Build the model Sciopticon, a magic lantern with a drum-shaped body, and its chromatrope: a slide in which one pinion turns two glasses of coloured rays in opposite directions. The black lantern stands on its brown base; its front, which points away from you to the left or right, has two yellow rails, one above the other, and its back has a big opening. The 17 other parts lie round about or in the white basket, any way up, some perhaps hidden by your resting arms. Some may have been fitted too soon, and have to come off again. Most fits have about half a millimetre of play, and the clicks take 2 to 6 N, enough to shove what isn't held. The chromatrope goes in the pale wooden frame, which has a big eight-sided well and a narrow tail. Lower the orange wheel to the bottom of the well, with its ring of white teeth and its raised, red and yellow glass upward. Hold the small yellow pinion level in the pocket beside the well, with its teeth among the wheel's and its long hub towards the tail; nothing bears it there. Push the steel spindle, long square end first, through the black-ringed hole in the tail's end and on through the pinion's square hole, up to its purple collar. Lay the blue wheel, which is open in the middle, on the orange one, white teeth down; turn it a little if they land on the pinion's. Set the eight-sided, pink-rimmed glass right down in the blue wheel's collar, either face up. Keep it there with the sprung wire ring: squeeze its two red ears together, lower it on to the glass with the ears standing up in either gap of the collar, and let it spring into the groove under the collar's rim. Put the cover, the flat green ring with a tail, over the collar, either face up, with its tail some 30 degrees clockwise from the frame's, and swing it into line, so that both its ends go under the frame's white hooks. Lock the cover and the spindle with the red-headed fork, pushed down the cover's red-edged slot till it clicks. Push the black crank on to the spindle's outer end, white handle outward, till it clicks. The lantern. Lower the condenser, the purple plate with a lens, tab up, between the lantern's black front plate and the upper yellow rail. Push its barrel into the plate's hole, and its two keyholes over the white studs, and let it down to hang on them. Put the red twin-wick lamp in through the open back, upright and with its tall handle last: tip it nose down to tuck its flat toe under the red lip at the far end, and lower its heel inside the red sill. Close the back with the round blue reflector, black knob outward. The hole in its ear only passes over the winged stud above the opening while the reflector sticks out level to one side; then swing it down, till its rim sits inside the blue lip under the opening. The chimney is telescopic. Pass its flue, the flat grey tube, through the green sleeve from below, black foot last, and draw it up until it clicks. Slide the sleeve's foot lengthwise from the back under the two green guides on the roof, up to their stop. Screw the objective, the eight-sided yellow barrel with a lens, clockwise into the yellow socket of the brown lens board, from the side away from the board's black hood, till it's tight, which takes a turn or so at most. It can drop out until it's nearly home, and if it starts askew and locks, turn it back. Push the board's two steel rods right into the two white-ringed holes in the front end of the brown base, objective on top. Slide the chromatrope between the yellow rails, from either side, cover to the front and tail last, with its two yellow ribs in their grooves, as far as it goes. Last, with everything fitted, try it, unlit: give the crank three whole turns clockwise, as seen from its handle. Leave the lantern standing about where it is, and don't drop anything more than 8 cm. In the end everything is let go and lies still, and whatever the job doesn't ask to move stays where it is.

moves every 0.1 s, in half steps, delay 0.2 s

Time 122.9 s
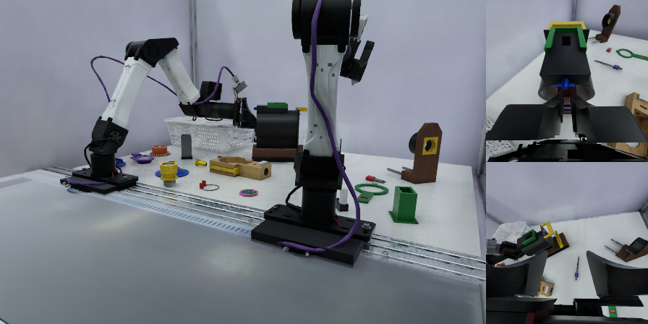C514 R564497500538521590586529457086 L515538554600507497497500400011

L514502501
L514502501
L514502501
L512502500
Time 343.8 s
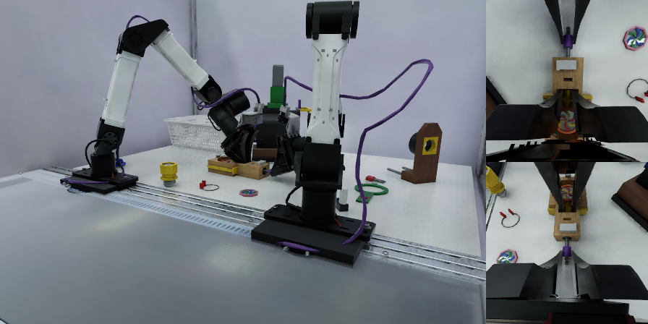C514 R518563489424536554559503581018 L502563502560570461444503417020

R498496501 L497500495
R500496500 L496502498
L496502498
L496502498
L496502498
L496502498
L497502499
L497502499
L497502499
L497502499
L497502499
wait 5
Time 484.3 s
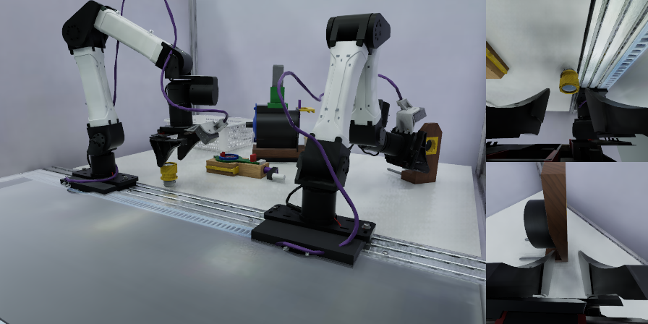C514 R620557480593524526527502404051 L451554474504600502453504412078

R504508514501494502500 L488528500
R500506512501494502500 L488522500
R497506511501494502500 L486520499
R497506511501494502500 L484518500
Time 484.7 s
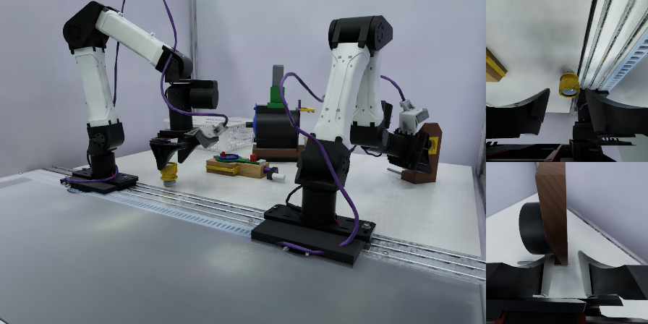C514 R622557480593524526527502404051 L451556474505600502452504412078

R497506511501494502500 L484518500
R499504510501494502500 L486514499
R500502507 L493508500
R500500504 L497504499
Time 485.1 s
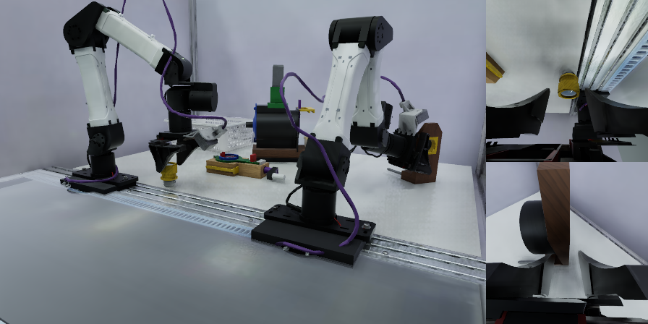C514 R622558481593524527528502404051 L450557474503600502452503412078

hold
hold
R501500497500500500460 L500500500501500502460
R501500497500500500460 L500500500501500502460
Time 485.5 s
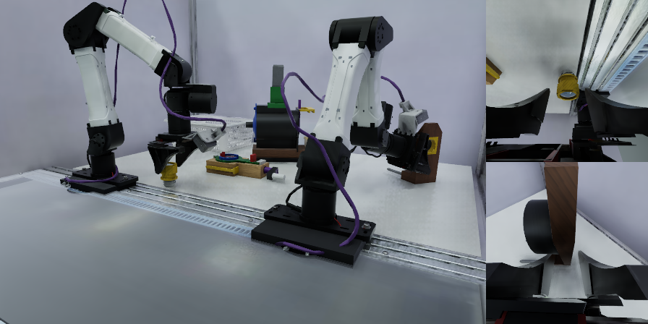C514 R622558482592525529530503405051 L449558474503600501452503412078

R501500497500500500461 L500500500501500502460
R499500498500500500486 L500498500500500500460
R499500498500502500487 L500498500500500500460
R499500498500500500486 L500498500500500500460
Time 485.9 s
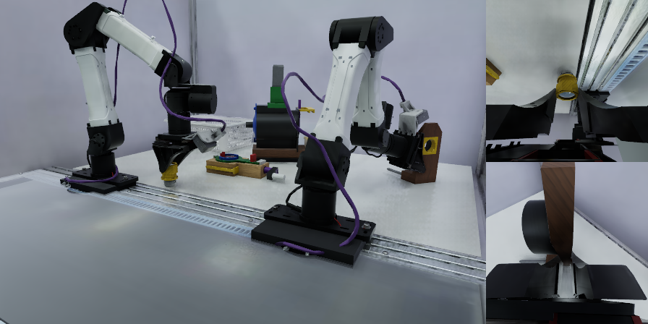C514 R622558482592525529530503405014 L449558474503600501452503413044

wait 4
R493470500499500498490 L501470506500498500490
R488440500 L503442512500496500490
R462426502495496491490 L512434537499486498490
R439414506491492485490 L526432559497476495490
R424412510494490478490 L527442577497470495490
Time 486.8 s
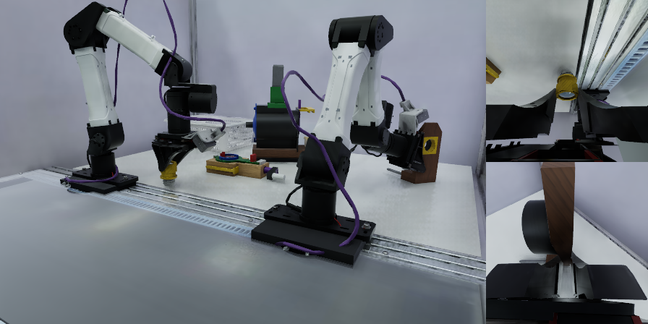C514 R621557481592526529530501405014 L449557474501600501451502413044

R417418512493488476490 L524450579498468497490
R420422506492490475490 L524454572496472498490
R422416502493492472490 L525458569496470498490
R450422502501496474490 L520468549496480498490
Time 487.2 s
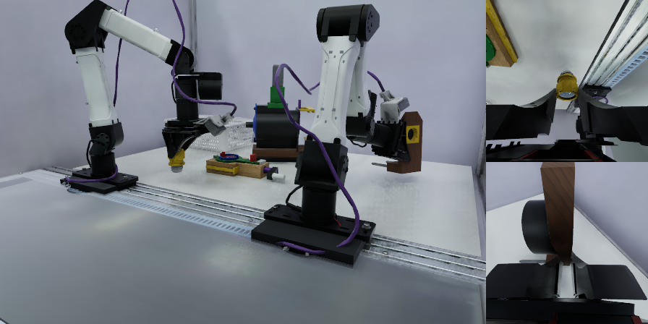C514 R611551483591524535538493408014 L452551484503600501465502406044

R448418503503496473490 L518468545495478499490
R445418502503494470490 L518466543495476499490
R428416501499492468490 L524462556495468499490
R417412505499488468490 L526460559495464496490
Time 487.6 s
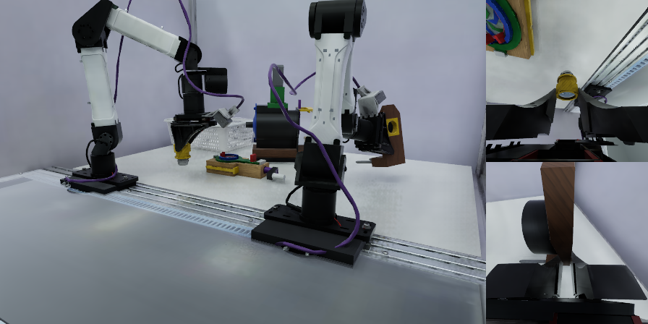C514 R599546484589519541545480413014 L456548493504600499479500402044

R416408508499488468490 L524460556494462497490
R426412500499490468490 L521462548494464497490
R426418497499490468490 L522460545493460500490
R423424495497490467490 L521460543493458500490
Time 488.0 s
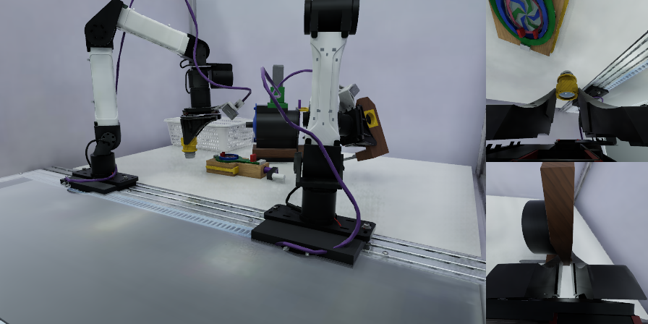C514 R585539486586512550551466421014 L460545502505600498494498400044

R430430492497490472490 L519460540493460500490
R427428494497488472490 L518460538492456498490
R426426493496488470490 L517458536492454498490
R435434492498490473490 L516460530492458498490
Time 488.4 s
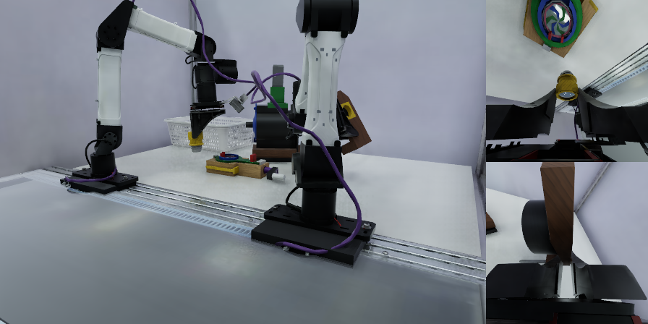C514 R573534487581504558553452430014 L463541509506600496511496401044

R429438493495486473490 L516458530492456498490
R429440491493486472490 L517458529490452499490
R441446491496490477490 L514462524491458501490
R433446493495484475490 L514460524491454501490
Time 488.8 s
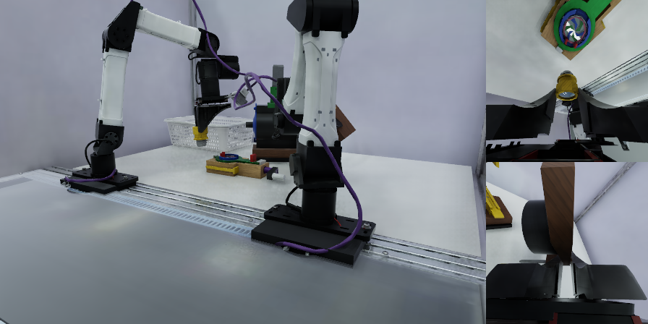C514 R563529488576499565552441438014 L466538514508600495526493404044

R430446492493482472490 L515456521488450500490
R446454490497486479490 L511460514491458501490
R436454494493482476490 L513458518490454499490
R433456493489482474490 L513458513488450500490
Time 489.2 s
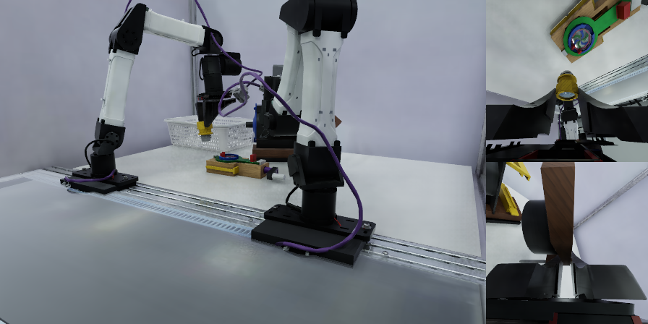C514 R551524489568494573547427450014 L470535518509599493546489412044

R421456493484478470490 L517452513488442500490
R413456494482474466490 L518450515488438500490
R418458495482472466490 L516448507487436501490
R425462495481474465490 L517448501484436500490
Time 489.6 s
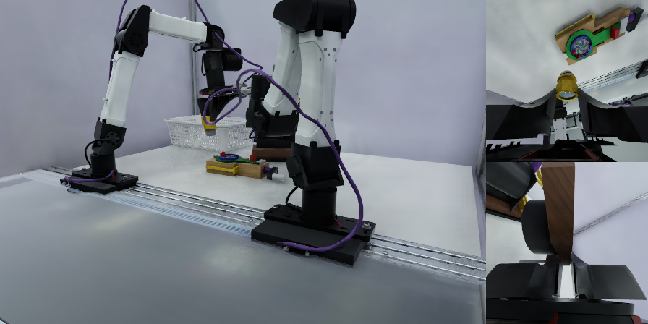C514 R542522489560493579542418461014 L472531521511599491560486421044

R428470496478472462490 L516450495484436500490
R425474498475470461490 L514450492484434500490
R423480499474468460490 L514450485482434501490
R424484501474468460490 L514448485484434500490
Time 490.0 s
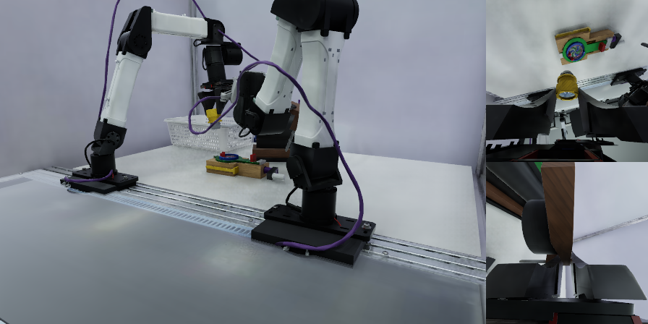C514 R529518488547493588530407477014 L476526521514598489581483443044

R427488502474466460490 L516446479484434500490
R429490502472466461490 L515446475484434500490
R433490500473466462490 L515440466485434498490
R434492499473466462490 L515434459486436496490
